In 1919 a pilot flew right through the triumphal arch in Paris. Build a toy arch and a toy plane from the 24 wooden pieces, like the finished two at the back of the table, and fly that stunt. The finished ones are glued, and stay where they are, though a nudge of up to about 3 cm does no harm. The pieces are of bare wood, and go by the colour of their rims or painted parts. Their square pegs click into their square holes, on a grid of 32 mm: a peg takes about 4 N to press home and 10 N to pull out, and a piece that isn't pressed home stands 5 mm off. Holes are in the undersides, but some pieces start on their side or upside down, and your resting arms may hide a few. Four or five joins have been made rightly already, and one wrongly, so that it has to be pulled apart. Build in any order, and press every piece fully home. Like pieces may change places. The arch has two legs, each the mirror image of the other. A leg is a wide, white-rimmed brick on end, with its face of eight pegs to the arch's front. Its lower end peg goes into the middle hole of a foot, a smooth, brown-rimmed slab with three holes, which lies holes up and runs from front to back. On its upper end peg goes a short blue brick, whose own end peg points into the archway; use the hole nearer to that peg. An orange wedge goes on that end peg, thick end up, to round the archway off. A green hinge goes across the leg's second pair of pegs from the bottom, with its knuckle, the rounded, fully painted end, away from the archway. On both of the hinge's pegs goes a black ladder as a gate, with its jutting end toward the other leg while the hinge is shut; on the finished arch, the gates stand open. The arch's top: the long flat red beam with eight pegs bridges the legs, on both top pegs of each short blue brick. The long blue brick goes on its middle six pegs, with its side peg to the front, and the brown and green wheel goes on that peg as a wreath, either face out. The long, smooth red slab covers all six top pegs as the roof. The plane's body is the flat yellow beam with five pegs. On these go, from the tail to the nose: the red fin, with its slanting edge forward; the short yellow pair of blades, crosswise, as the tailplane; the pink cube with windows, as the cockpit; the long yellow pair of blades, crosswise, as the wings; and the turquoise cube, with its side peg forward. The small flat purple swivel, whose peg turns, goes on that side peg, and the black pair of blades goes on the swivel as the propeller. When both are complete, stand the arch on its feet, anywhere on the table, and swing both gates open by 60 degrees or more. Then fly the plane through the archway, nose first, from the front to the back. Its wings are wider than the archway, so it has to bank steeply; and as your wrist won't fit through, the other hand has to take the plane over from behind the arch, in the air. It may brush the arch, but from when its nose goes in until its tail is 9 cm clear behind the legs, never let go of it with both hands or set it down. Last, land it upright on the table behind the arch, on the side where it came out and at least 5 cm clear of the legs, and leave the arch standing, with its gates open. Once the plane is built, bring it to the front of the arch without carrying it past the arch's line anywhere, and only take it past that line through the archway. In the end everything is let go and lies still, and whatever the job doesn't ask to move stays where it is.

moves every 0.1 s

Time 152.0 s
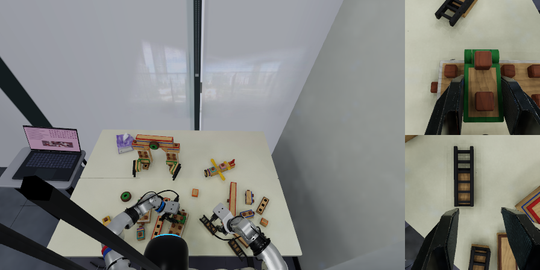C547 R525726329467588534573501569041e561684279 L480738336568570481472501404031e424692308

L493515497497499505490
L494513497497499504490
L494511497497499504490
L494511497498499504490
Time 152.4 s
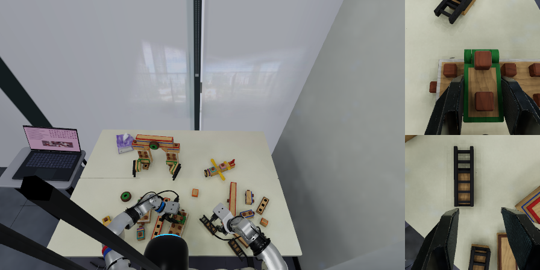C547 R525726329467588534573501569041e561684279 L480738336568570480472501404031e424692308

L494511497498499504490
L494511497498499502490
L494511497497499501490
L494511497499499502490
L494511497501499504490
L494511497499499507490
